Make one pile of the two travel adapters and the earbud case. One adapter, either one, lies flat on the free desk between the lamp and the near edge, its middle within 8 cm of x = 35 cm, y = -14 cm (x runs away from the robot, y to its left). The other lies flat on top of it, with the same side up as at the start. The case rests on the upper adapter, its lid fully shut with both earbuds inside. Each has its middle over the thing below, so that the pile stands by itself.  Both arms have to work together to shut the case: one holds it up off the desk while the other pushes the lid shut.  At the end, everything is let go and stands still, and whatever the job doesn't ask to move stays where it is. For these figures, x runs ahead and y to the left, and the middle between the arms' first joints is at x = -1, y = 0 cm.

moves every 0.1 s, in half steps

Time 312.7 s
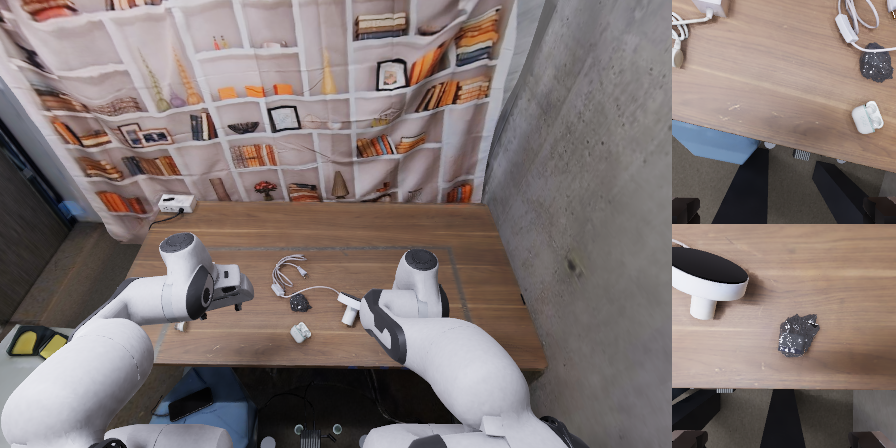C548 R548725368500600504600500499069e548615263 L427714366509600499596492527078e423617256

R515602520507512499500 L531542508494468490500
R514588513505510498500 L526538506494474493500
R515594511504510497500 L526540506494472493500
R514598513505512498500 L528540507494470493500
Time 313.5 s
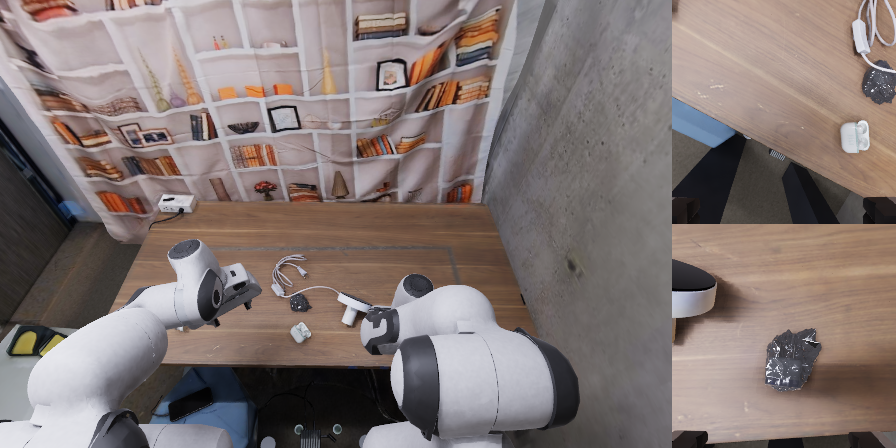C548 R551748373501599514600500492069e548613292 L433722368516599498585487552078e424615264

R511596519505510498500 L531542506494464490500
R509604522504510500500 L534548507494458490500
R509608524502508501500 L536554508492454489500
R510598525502508501500 L538558509493448488500
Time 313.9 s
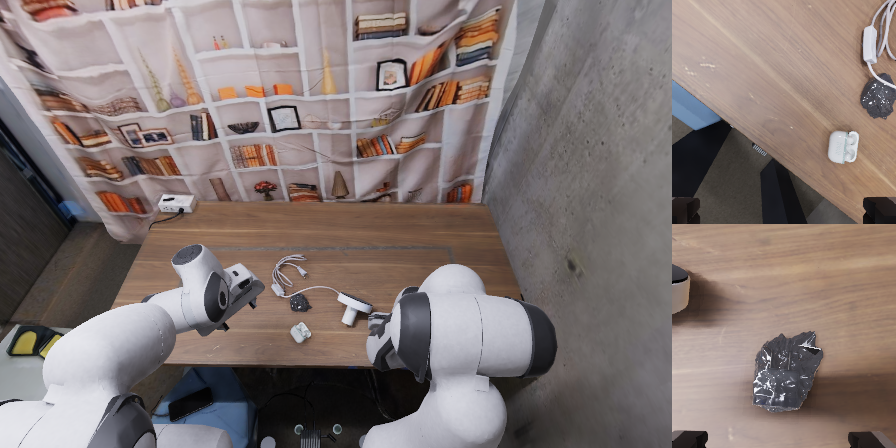C548 R552760375502598518599500488069e550617308 L437727369522598500572484568078e424614269

R506588525 L540560510491446487500
R500562520 L538560509490446489500
R496540514 L539560507490446489500
R496522509 L538558509490446489500
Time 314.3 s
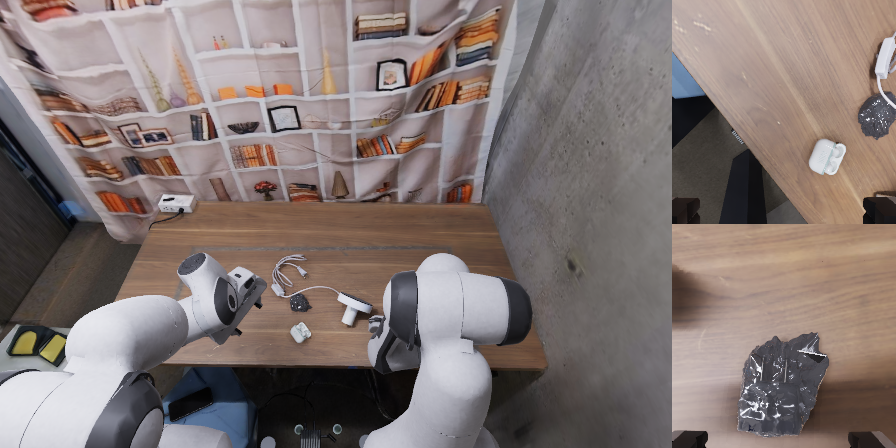C548 R553768377502598518599500488069e549622320 L442734371528596503550482585078e425613277

R497512505 L536558508490446489500
R496510503 L536558508490446489500
R496510503 L534558507490446489500
R496510503 L536558508490446489500
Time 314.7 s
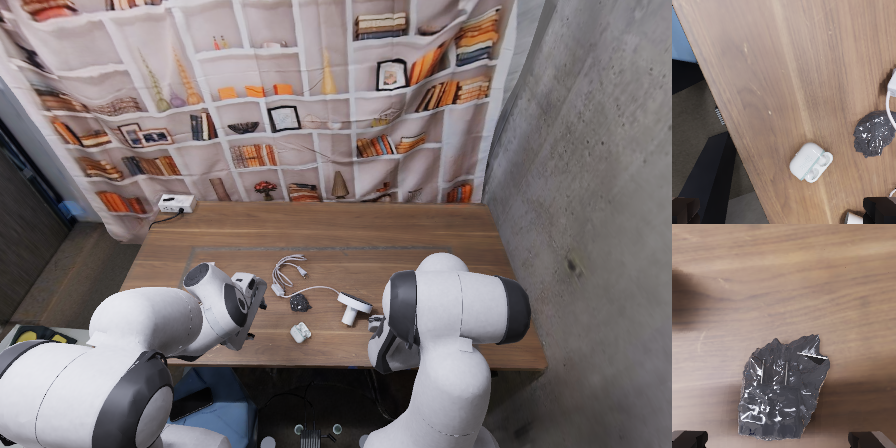C548 R553768377502598518599500487069e549623321 L447740373534594508524483596078e426613285

R499510502 L536558508490446489500
R499508502 L539560512490446489500
R502506501 L539560516490446489500
L540560519489446490500
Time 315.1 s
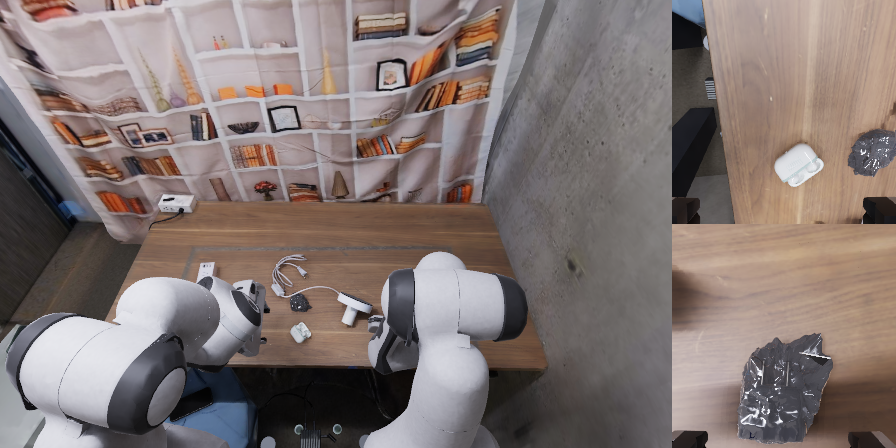C548 R553769377502598517599500486069e549623323 L452747373537592515496486599078e428614293

L541562521489448490500
L541566521489448490500
L541568521490448489500
L543574522490450489500
